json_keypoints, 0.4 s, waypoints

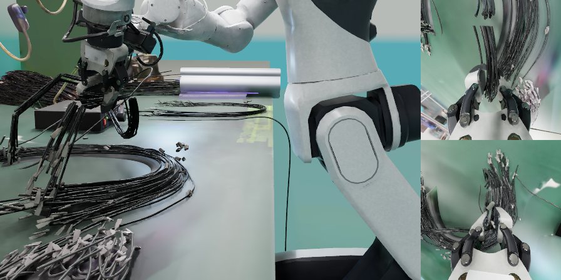R 530 137 175, 66 38 -65, 42 -90 -9, 11. L 417 449 163, 16 -29 -94, -87 41 -28, 13. Camera 194 1339 292, 4 -98 -21, -100 -4 0
{"right": {"points": [450.5, 92.0, 252.0, 523.6, 151.3, 176.0, 536.9, 123.0, 173.2]}, "left": {"points": [397.8, 483.6, 276.3, 403.2, 455.3, 158.7, 431.7, 442.0, 167.8]}}

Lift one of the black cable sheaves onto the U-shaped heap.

{"right": {"points": [415.8, 87.7, 191.4, 491.4, 131.7, 108.6, 498.1, 112.9, 107.2]}, "left": {"points": [377.4, 475.8, 220.2, 375.9, 448.5, 102.9, 393.1, 438.9, 106.6]}}
